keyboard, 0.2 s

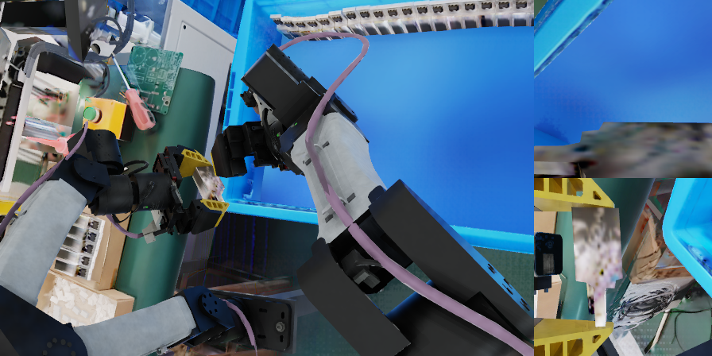R -351 612 119, -83 52 -18, 50 85 17, 91. L -447 647 93, 48 87 13, -54 17 82, 80. Camera 882, -47 87 14, 88 47 0

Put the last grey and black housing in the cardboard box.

R> d27 r3 s1 z3 L> a28 r8 s1 k3 q3 j3 x14
